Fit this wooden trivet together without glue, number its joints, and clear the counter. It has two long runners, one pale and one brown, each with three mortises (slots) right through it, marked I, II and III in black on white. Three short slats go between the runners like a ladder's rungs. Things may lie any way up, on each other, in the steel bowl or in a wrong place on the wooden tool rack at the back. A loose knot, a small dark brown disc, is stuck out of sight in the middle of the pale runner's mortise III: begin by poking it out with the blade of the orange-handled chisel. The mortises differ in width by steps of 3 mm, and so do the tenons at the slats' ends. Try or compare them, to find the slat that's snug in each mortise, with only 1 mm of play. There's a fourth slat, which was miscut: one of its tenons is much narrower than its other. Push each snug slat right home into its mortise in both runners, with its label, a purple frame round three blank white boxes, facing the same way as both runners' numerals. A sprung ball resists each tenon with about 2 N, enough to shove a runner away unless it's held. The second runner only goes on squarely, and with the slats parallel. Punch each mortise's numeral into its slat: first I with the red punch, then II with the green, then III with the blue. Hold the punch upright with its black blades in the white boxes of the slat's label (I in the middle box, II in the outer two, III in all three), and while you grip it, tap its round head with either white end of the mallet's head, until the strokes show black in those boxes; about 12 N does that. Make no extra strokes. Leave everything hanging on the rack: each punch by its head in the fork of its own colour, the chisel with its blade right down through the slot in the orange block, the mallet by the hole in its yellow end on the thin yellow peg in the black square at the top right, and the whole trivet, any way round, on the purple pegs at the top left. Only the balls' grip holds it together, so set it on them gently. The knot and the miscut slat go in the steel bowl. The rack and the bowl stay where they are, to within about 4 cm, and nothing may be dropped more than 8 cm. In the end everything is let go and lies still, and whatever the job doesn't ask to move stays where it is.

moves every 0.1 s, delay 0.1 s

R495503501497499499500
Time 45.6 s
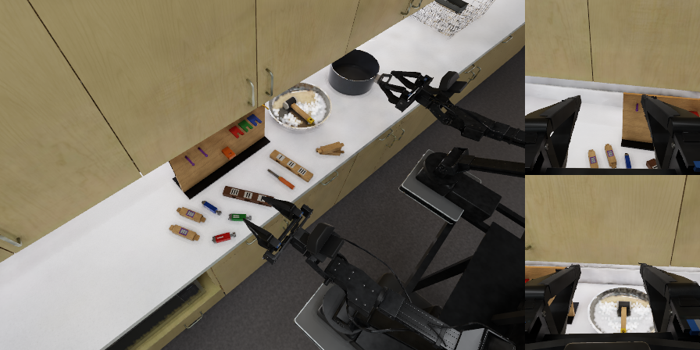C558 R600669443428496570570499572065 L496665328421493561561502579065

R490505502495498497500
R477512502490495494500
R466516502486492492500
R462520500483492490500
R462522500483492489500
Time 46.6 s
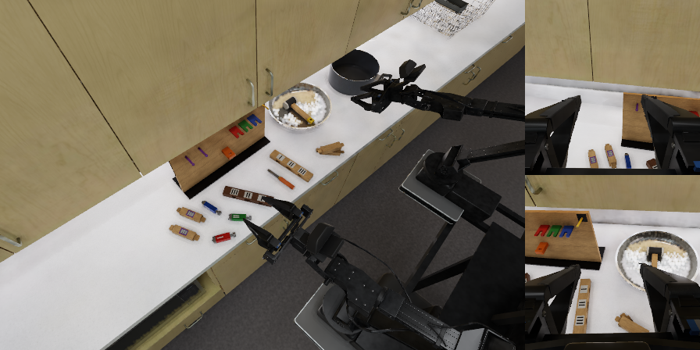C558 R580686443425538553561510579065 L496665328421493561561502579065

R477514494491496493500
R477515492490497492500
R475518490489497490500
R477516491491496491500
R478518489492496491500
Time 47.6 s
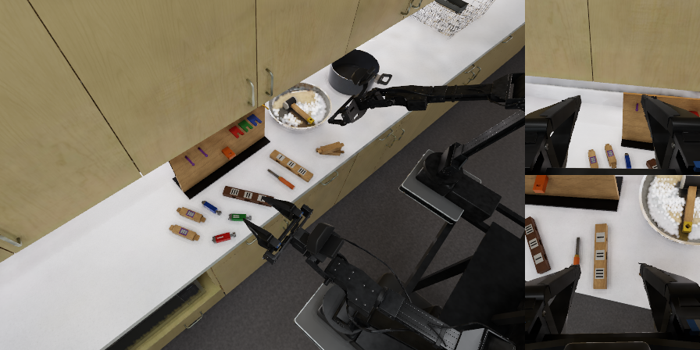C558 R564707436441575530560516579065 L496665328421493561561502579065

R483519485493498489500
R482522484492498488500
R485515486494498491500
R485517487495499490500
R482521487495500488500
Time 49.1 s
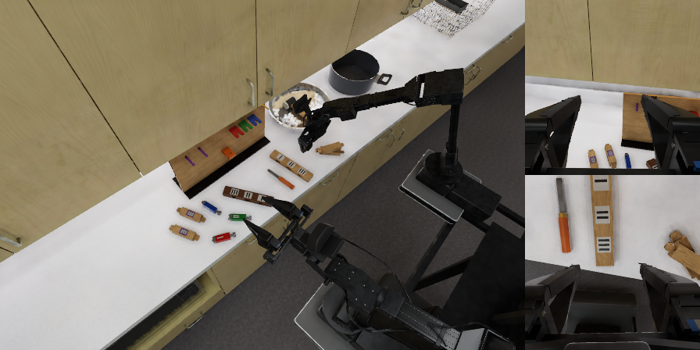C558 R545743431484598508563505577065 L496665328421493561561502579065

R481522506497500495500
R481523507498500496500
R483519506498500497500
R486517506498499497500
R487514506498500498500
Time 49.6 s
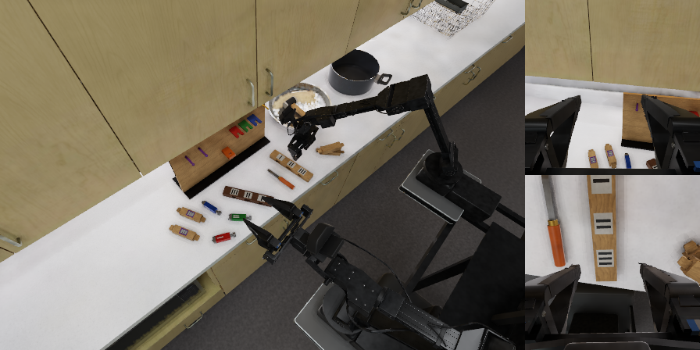C558 R540758433495600502563502578065 L496665328421493561561502579065

R489511506499500499500
R489506506499500499500
R490501505
R491497505
R491495505500501502500
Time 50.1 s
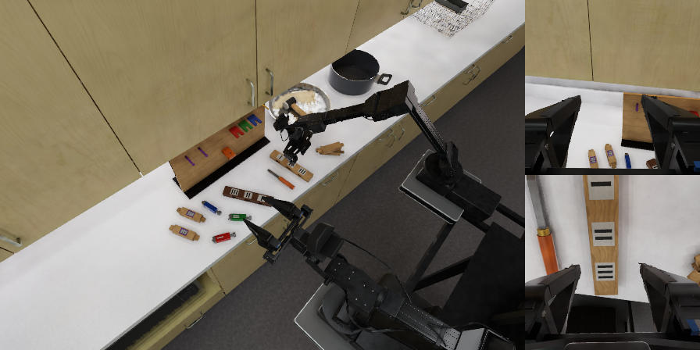C558 R539768433501600499562500578065 L496665328421493561561502579065

R490494505500500502500
R491494505500500501500
R492494505
R492494505
R492492505500500502500
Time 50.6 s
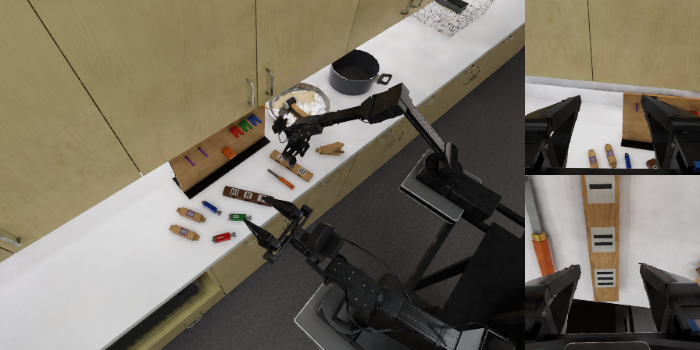C558 R538772433504600497562500578065 L496665328421493561561502579065

R491488505
R492486505
R491486505501501503500
R491485505502501503500
R493487504501501503500
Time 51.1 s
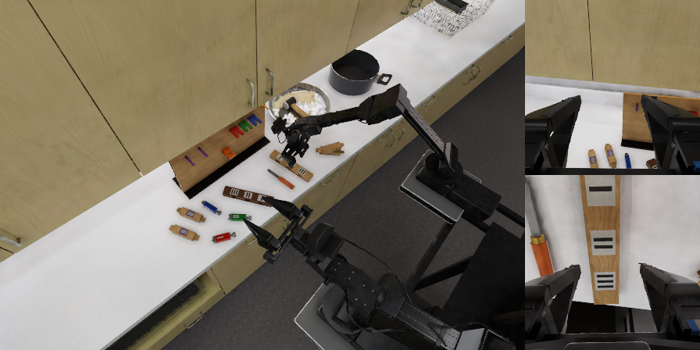C558 R538773434504600497562500578065 L496665328421493561561502579065

R494488503
R496491502
R498494501
R498497499
hold
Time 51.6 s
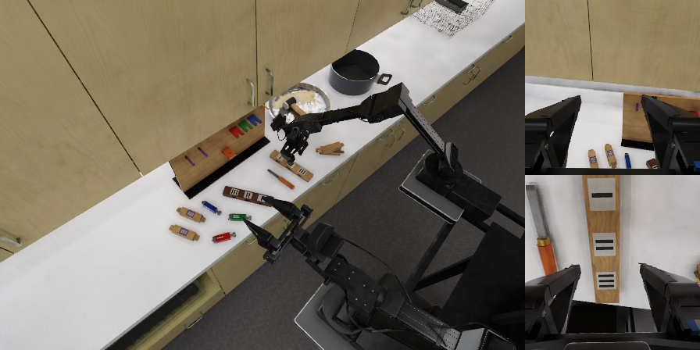C558 R536770435502600497563501578065 L496665328421493561561502579065

hold
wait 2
R497505500500500500495
R493510501500500500495
R492518501
R495525499
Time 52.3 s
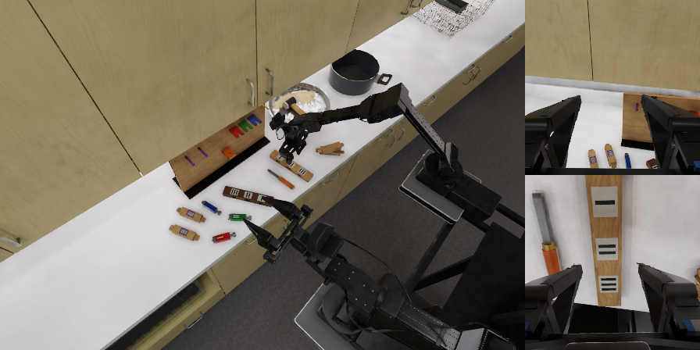C558 R534770436500600498563502578061 L496665328421493561561502579065

R497523498
R499520498
R500519497
R502520497
R501518497
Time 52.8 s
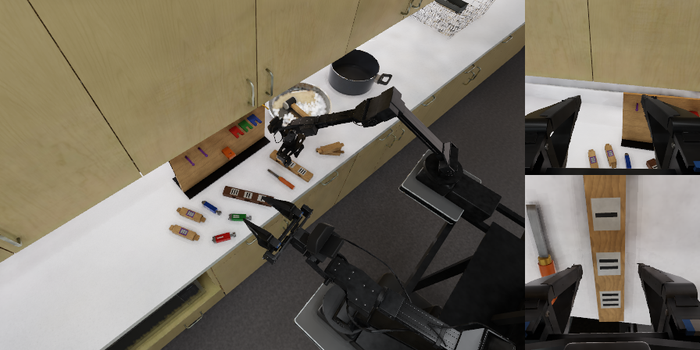C558 R533776436500600498563501577061 L496665328421493561561502579065

R502515497
R502515497
R502516496
R502515497
R502513496
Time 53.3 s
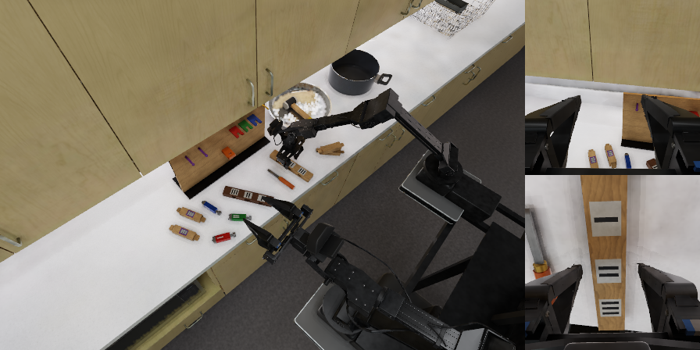C558 R533779436500600498563501577061 L496665328421493561561502579065

R502510497
R502509496
R502509497
R502508496
R502508497
R501506497500499499463
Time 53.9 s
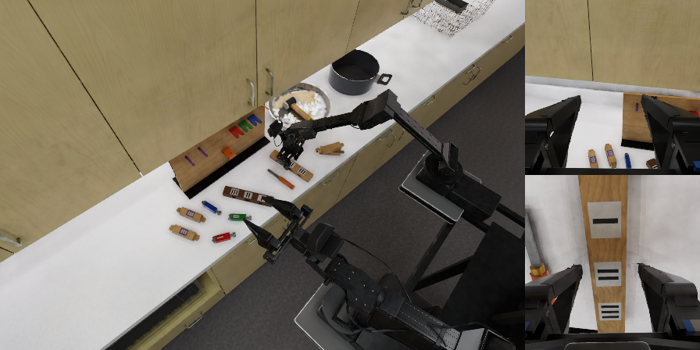C558 R533781436501600498563501577061 L496665328421493561561502579065

R501504498500499499463
R500502498500499499476
R500502498500500500487
R501501498500500500487
R501501498500500500487
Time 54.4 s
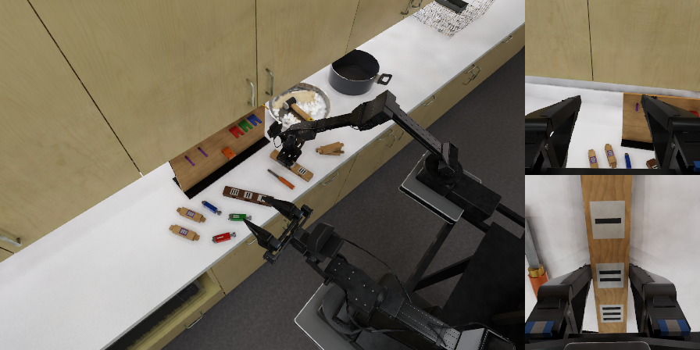C558 R533782436501600498563501578038 L496665328421493561561502579065

hold
R501501498
R501501498
R501501498
R501501498
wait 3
R502481499500498500490
R502461498500495500490
R501458498500488500490
R499464501501481501490
R503477501501478501490
R504482501500478501490
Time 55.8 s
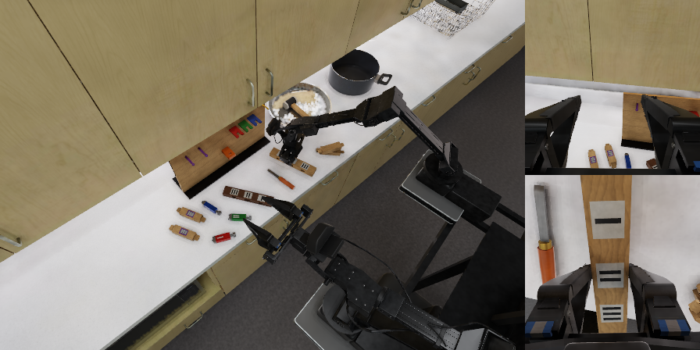C558 R534773435503600497549501587038 L496665328421493561561502579065

R502483500500478502490
R502483501500478502490
R502483501501478502490
R502483501501477501490
R502484500500477501490
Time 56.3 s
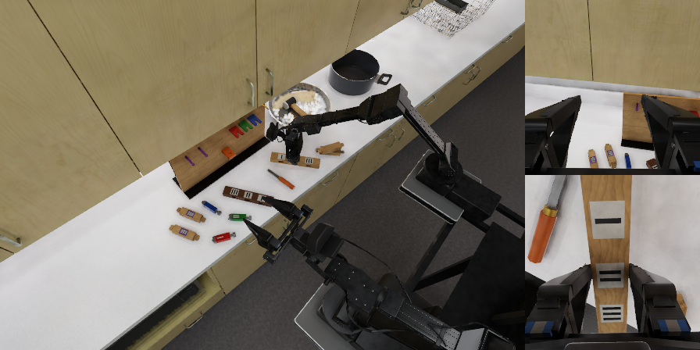C558 R536770434504600498515502599038 L496665328421493561561502579065

R503484500500478501490
R503486500500478502490
R503488500500478502490
R502491500500477502490
R502493500501477501490
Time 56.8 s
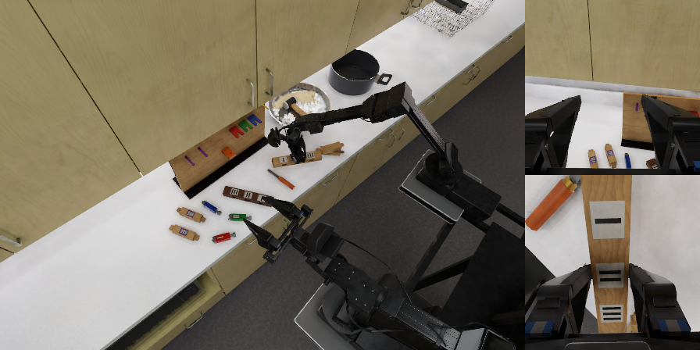C558 R537768434504600498479503598038 L496665328421493561561502579065

R502494500501478501490
R502494499500478501490
R503495499500478501490
R502495500500478502490
R502495500500477502490
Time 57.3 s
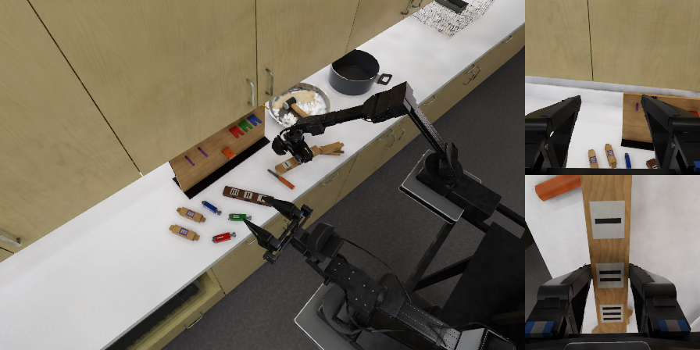C558 R538769433504600499445503584038 L496665328421493561561502579065

R502495499500477501490
R503495500500478501490
R503496499500478501490
R503496498500478501490
R503496499500478501490
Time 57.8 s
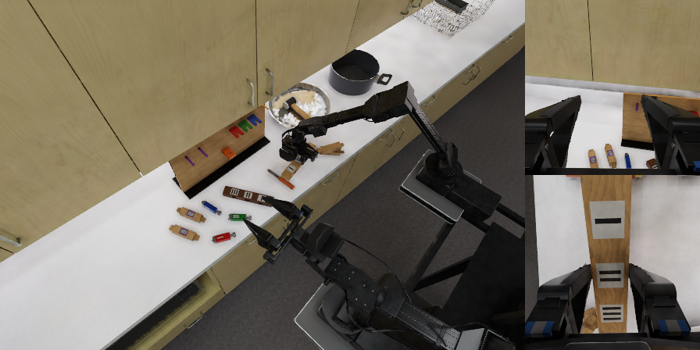C558 R539770432504600500419503558038 L496665328421493561561502579065

R503496498500478501490
R503495498500477501490
R504496498500478501490
R503496498500478501490
R503497498500478501490
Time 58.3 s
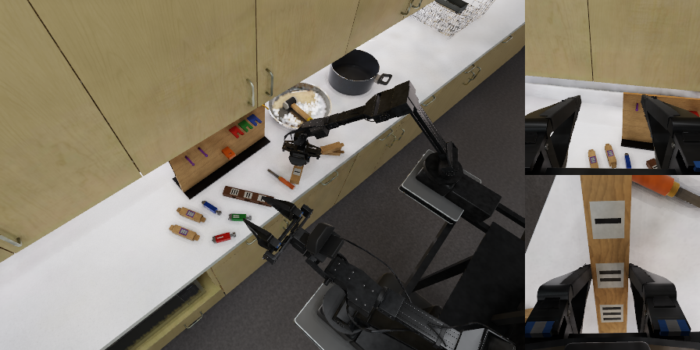C558 R540772431503600501403503525038 L496665328421493561561502579065

R503496498500478501490
R504496498500478501490
R505497498500478500490
R504497497500478500490
R504497497500478500490
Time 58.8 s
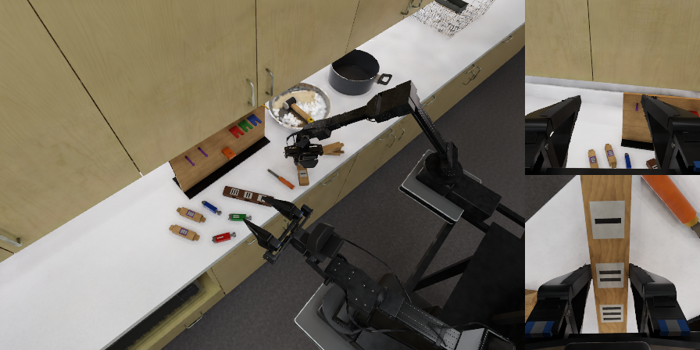C558 R541773430503600501401503489038 L496665328421493561561502579065

R505498497500477500490
R505497497500477500490
R506497497500478500490
R506497497500478500490
R506498497500478500490
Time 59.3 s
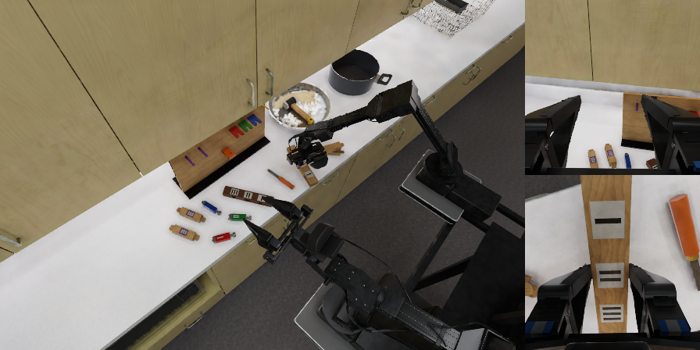C558 R543774428502600502411503454038 L496665328421493561561502579065

R505498497500477500490
R506498497500477500490
R507498496500478500490
R507499495500478500490
R507499496500478500490
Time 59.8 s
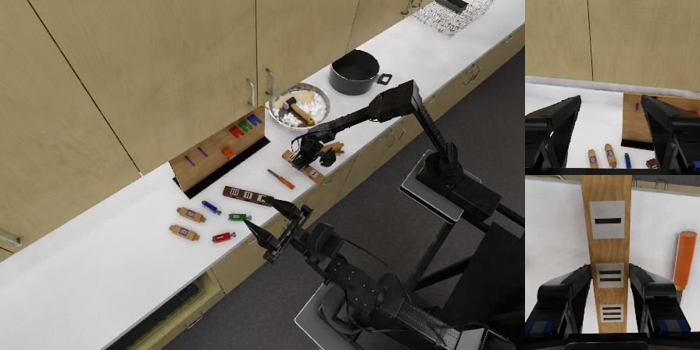C558 R545775426501600502433502426038 L496665328421493561561502579065

R506503498500485500490
R504506499500492500490
R504508500500496499490
R506511499500497498490
R506511499499497498490
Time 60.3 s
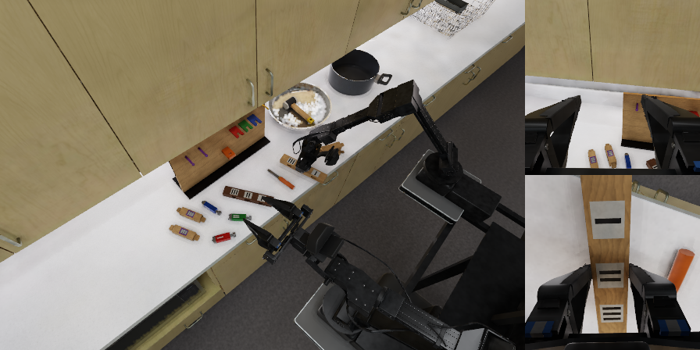C558 R545777425499600503447502415038 L496665328421493561561502579065

R505511499499497499490
R505511500
R504509500500498499490
R505506500
R505504500
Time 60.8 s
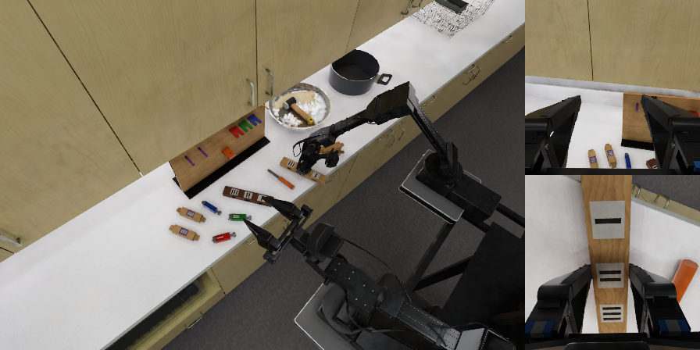C558 R545780425499600502450501413038 L496665328421493561561502579065

R504502500
R505503500
R505502500
R505502500
R504502500
R504502500
R504502500
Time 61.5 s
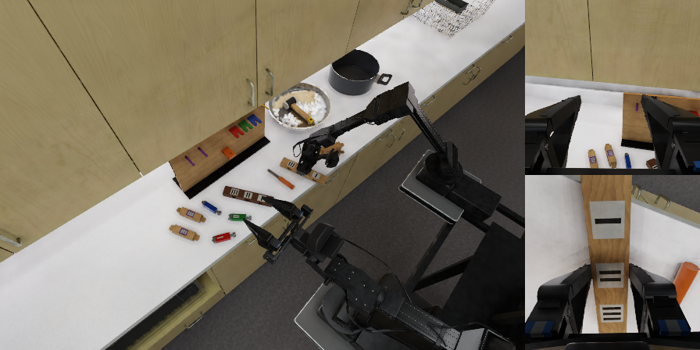C558 R546781425499600502451502413038 L496665328421493561561502579065

R503501500
R502501501
hold
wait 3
R500500500500501500516
R500500500500501500516
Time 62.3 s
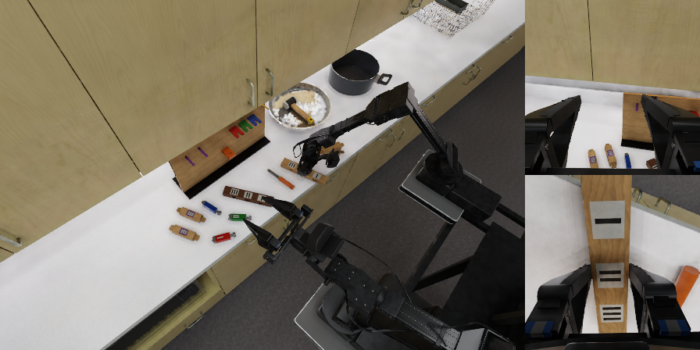C558 R546781425500600502451502413039 L496665328421493561561502579065

R500500500500501500512
R499499500
hold
hold
hold
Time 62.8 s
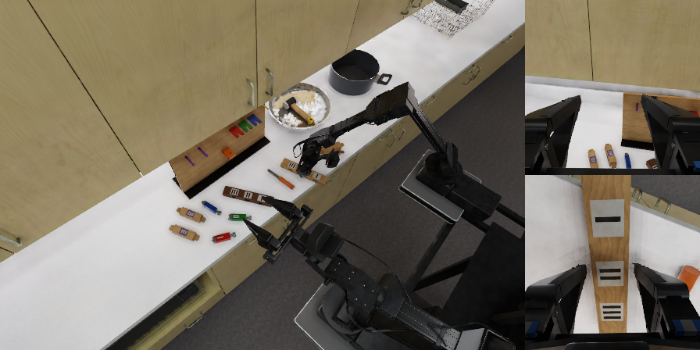C558 R546781425500600502451502413052 L496665328421493561561502579065

R500492500 L498501509501502498486
R500485500 L497502518502503495486
R500475497 L496504530503505492492
R501470496 L495503539505506490500
R502471494 L495503537505505490500
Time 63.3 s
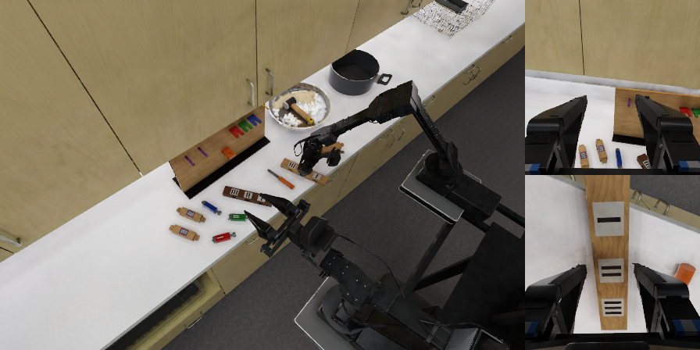C558 R547777424501600502451502413052 L495668335423498564564497577052

R508477486 L496506536504504490500
R514481477 L498509536502503490500
R517483470 L500511539501503490500
R509487477 L500506527502502494500
R513490478 L502508525501501494500
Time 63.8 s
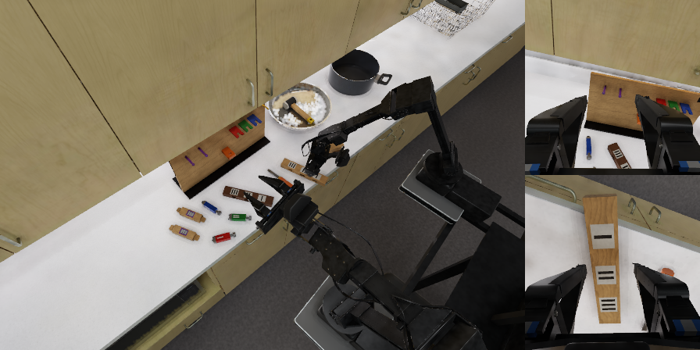C558 R553769417501600502450502413052 L495675350428509569567485573052

R521491476 L503512527499501493500
R526491470 L507516535498502492500
R519493476 L505509526499501494500
R521494478 L507512524498501495500
R526494478 L509516525497500494500
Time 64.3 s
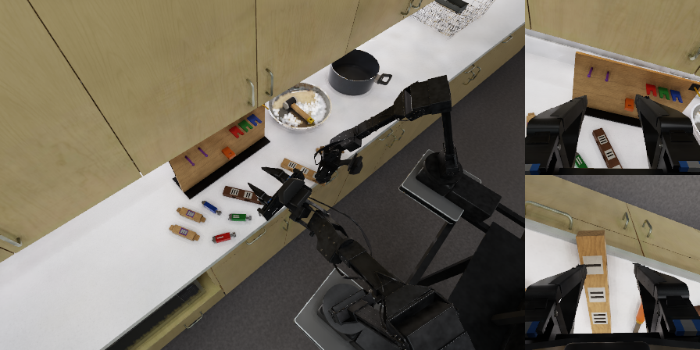C558 R562766408500600502450502413052 L497683361430520569566480572052

R531493474 L512520529496501493500
R522495480 L510513523498501495500
R524496482 L511514520497501495500
R529497482 L514518521495501495500
R533496479 L518522524494501494500
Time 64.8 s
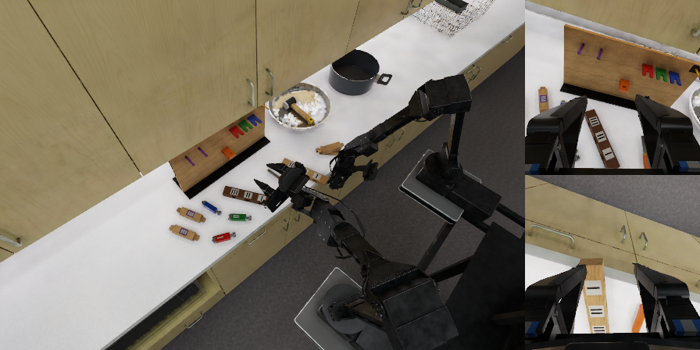C558 R574763400500600503450502414052 L501693370433532567564479574052

R525498484 L513514518497500496500
R519499488 L514515516496500496500
R517500491 L517519517495501496500
R518500490 L523524519493502495500
R514500492 L517515515495501497500
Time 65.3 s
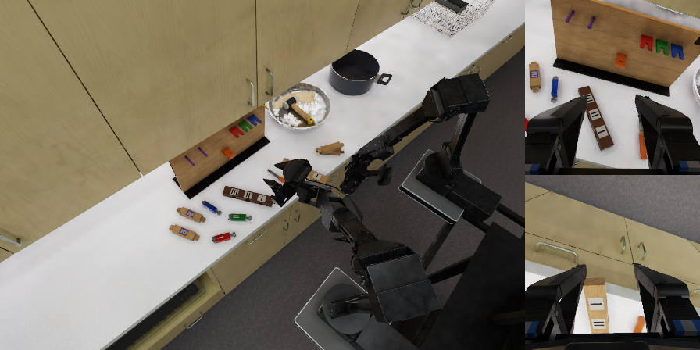C558 R583762395499600503450502413052 L509705377437545563563481576052

R508501495 L517515515495501497500
R504502497 L518519515494501497500
R503502498 L522524517493501496500
R502502498 L516514513496501497500
R502502498 L512514517496501498500
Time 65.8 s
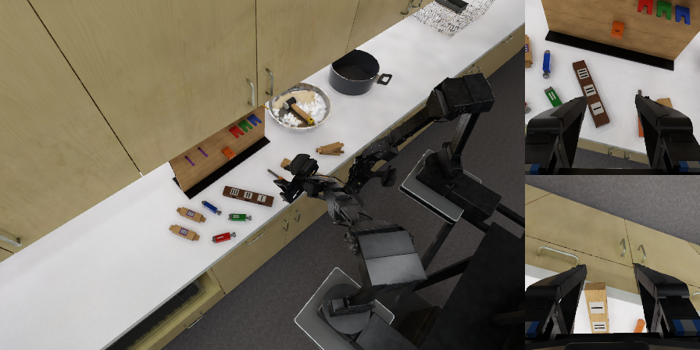C558 R585761393499600503450502413052 L517717382441556558562487577052

R502502498 L509518522496501498500
R502502499 L511523526495502497500
L511524528495502497500
L509525529495502497500
L509526529496502497500
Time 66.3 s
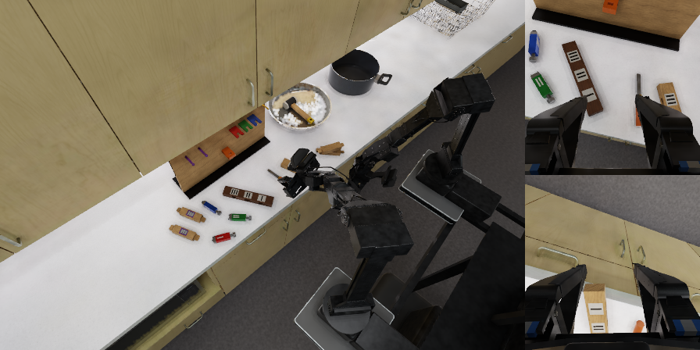C558 R586761393499600503451502413052 L520730390444564552562492578052

L506514522
L507515520498501498500
L508520522498501498500
L509525524497502498500
L508516520498502498500
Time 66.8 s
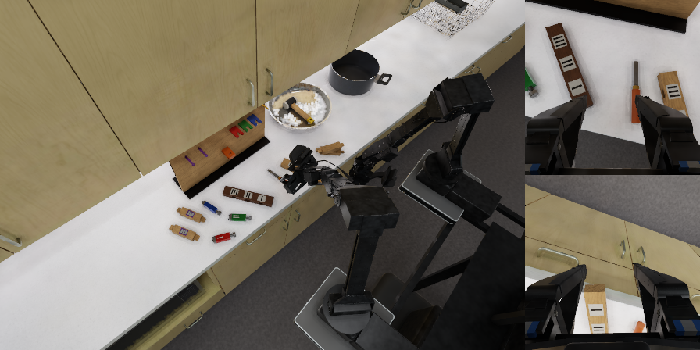C558 R586762393500600503451502413052 L522743398446570546562496578052

L508516518499502498500
L508521519498502498500
L510526521498502498500
L509516518
L508514515499501498500
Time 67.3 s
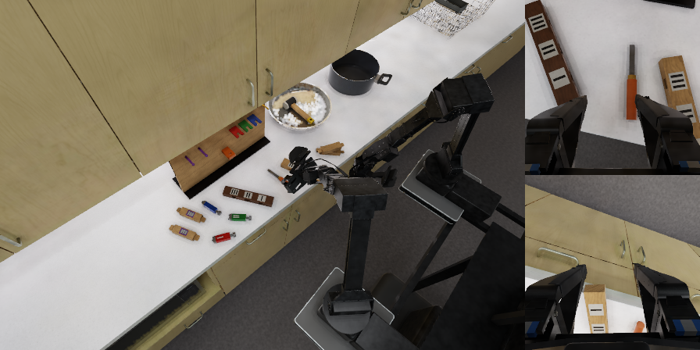C558 R586762393500600503451502413052 L525757403449575542563500578052

L507514515499501498500
L507514514
L507509514501502498500
L507505513
L505500512501501499500
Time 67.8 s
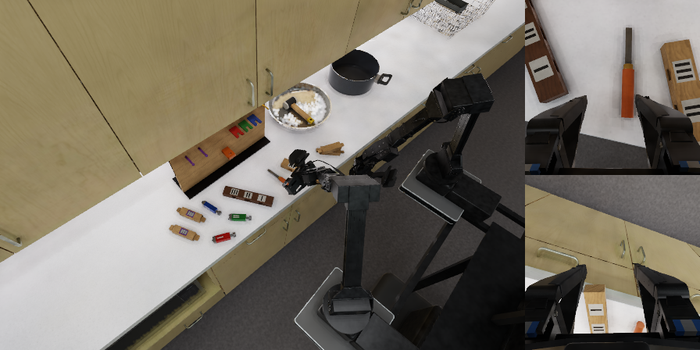C558 R586762393500600503451502413052 L527768406451578538563502577052

L505497511
L504496511
L505495511502502500500
L504495510
L504495510
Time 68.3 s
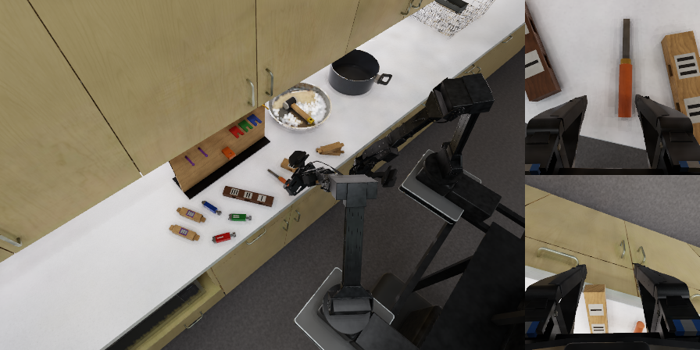C558 R586762393500600503451502413052 L528773407452580536564503577052

L505495511502501499500
L504492511
L504489511503501500500
L503487510503501500500
L503487509503502500500
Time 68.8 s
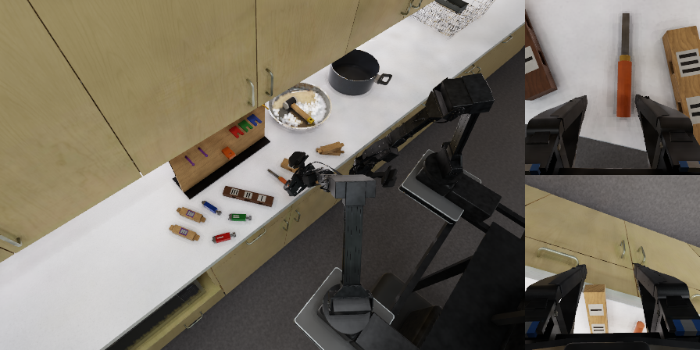C558 R586762393500600503451502413052 L528775407452580535563504577052

L503487509503502500500
L502487509503501500500
L501487508503501500500
L501487508503501500500
L501489506
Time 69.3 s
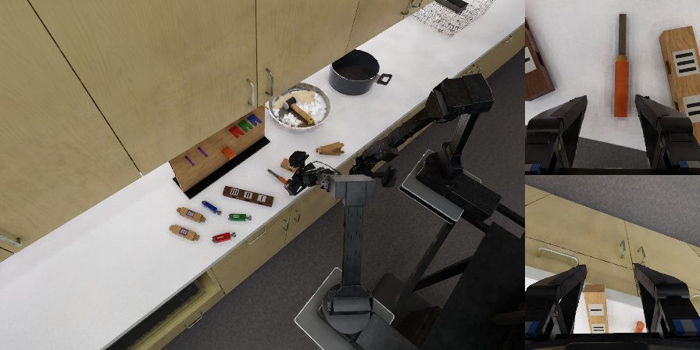C558 R586762393500600503451502413052 L529774408453580537564503577052

L500493504
L500497502
L500498501
hold
hold
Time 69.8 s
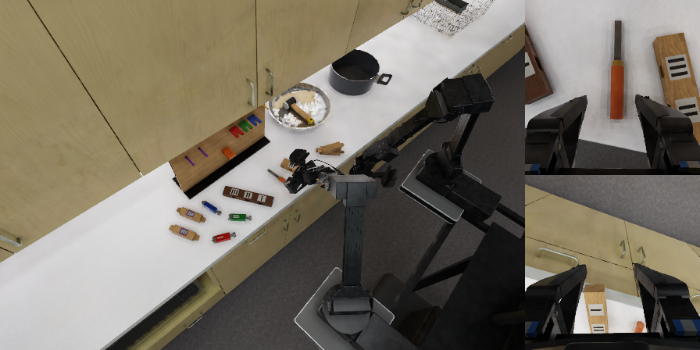C558 R586762393500600503451502413052 L529772409453580538565502576052

hold
hold
L499506504500500500479
L499513508500500500479
L496520509500500500488
L495527505
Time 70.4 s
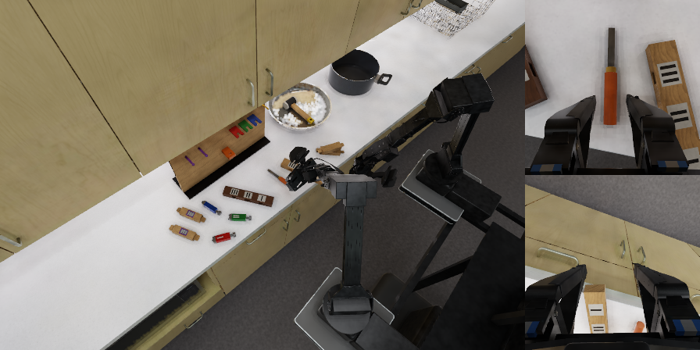C558 R586762393500600503451502413052 L529772412453579540565500576032

L494525501
L492522500
L491520499
L489520497
L489518497
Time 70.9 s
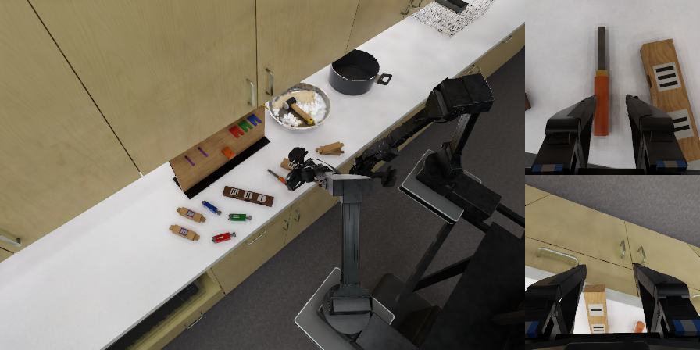C558 R586762393500600503451502413052 L529777416454579541566500575031

L492516496
L491516495
L492517496
L491518496
L491515495
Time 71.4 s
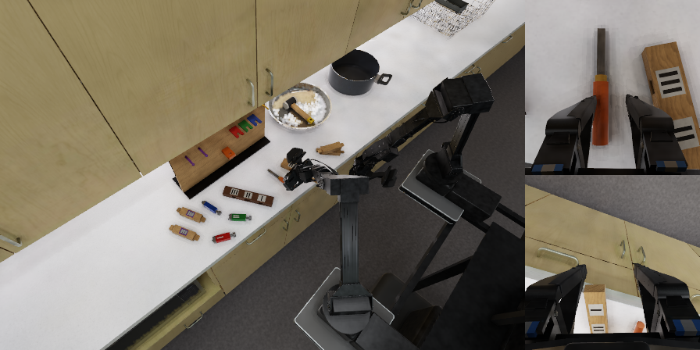C558 R586762393500600503451502413052 L527779417454578541566500575031

L492515492497499500500
L492515490497499500500
L493515490497498500500
L493514490497498500500
L493515490497498499500
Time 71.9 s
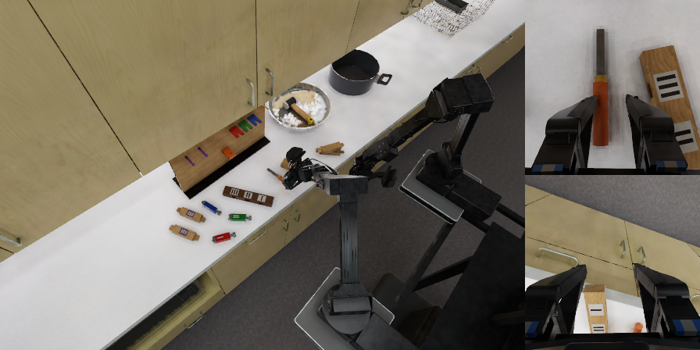C558 R586762393500600503451502413052 L527779418453578542567500574031

L494515490497498499476
L493514490497498499476
L496514491497498499487
L501513492
L501513492
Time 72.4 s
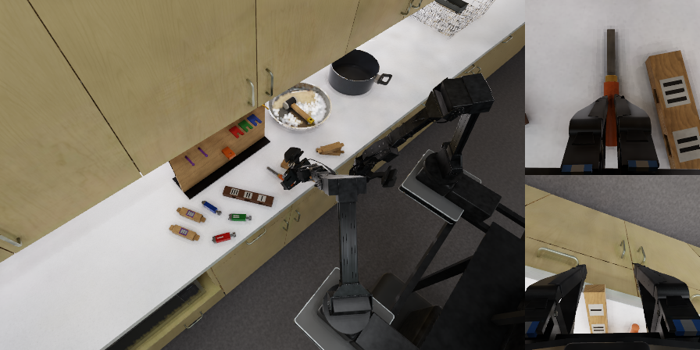C558 R586762393500600503451502413052 L525779418452578541566500575006

L502514492
L502514491
L502513492
L502513492
L501513492
L502514491
L501513492
L501514491
L501514491
L501513492
L502514491
L502514492498500499525
L502513492498500499525
L500514491497499499515
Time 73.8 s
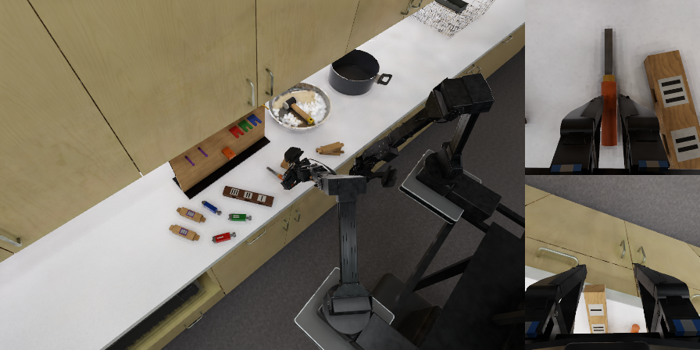C558 R586762393500600503451502413052 L525781418453578541566500575028

L499509492
L499507494
L498504496
L499501498
L499500499
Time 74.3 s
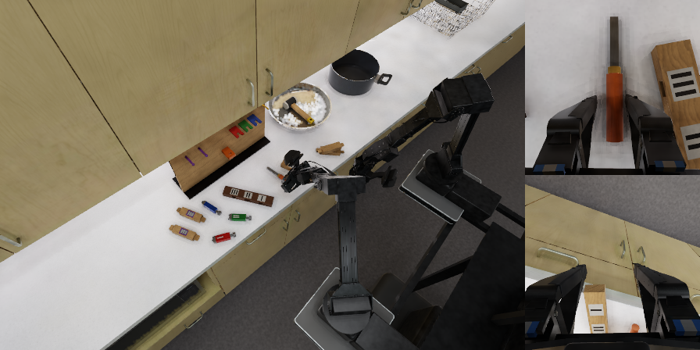C558 R586762393500600503451502413052 L525783416453579539565501576030

hold
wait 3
L502496498500500500522
L505492496500500500522
L509484494501500500512
L513475496
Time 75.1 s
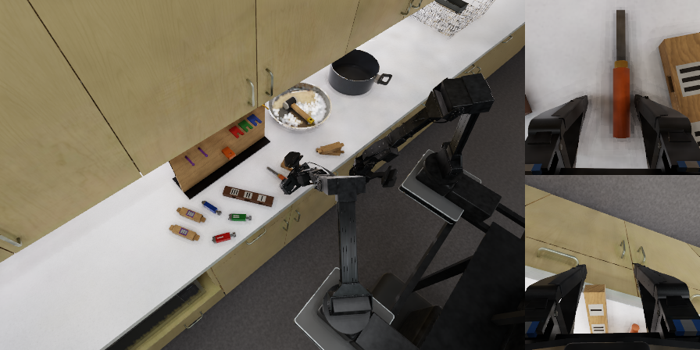C558 R586762393500600503451502413052 L525784413453580537565503576051

L516469498
L518469498
L517472500
L514477500
L510483502
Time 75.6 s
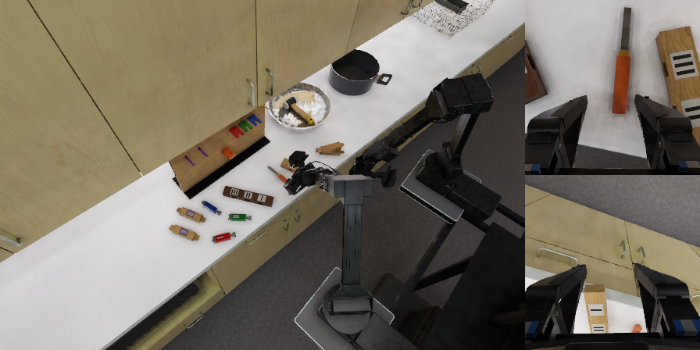C558 R586762393500600503451502413052 L529776409453580537565503576051

L507487504
L506489505
L506490506
L506490505
L506490506
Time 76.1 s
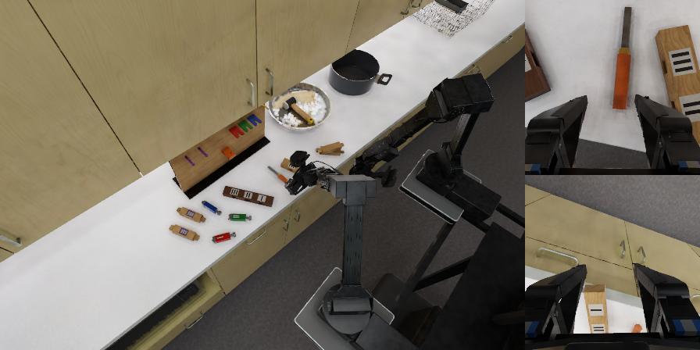C558 R586762393500600503451502413052 L530775409453580537565503576051

L505492505
L503496503
L501497502
hold
hold
